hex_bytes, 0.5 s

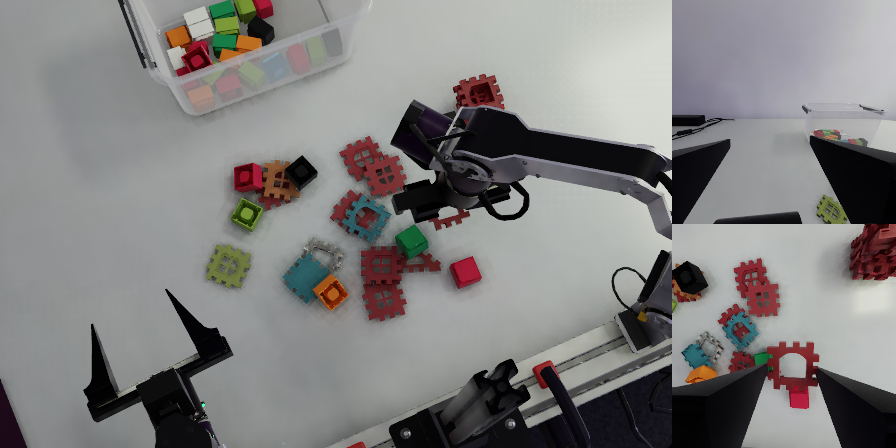R 142 1304 385, -8 100 0, 95 8 30, 52. L -229 1186 221, -45 7 89, 89 2 45, 88. Camera 1381, 0 96 27, 100 0 0

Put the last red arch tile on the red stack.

A509937737AA7FB7E09D7800800800800800800000
